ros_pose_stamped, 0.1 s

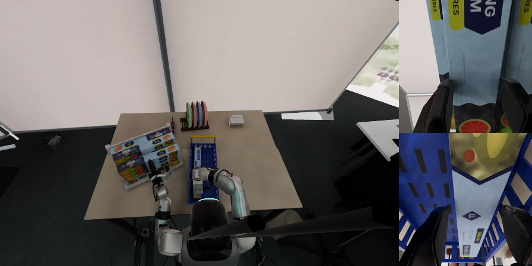R 334 31 86, 36 -2 -93, 2 100 -1, 48. L 371 278 182, 90 43 -1, -2 2 -100, 39. Camera -87 48 1020, 62 -3 -79, -3 -100 2
right_pose: {position: {x: 0.3341, y: 0.0312, z: 0.0862}, orientation: {x: 0.009, y: 0.983, z: -0.008, w: 0.183}}
right_gripper: {position: 0.0477}
left_pose: {position: {x: 0.3711, y: 0.2781, z: 0.1815}, orientation: {x: -0.596, y: 0.385, z: -0.370, w: 0.599}}
left_gripper: {position: 0.0392}

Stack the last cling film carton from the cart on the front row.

right_pose: {position: {x: 0.3349, y: 0.0312, z: 0.0760}, orientation: {x: 0.012, y: 0.983, z: -0.008, w: 0.183}}
right_gripper: {position: 0.0479}
left_pose: {position: {x: 0.3719, y: 0.2788, z: 0.1759}, orientation: {x: -0.603, y: 0.383, z: -0.368, w: 0.595}}
left_gripper: {position: 0.0267}
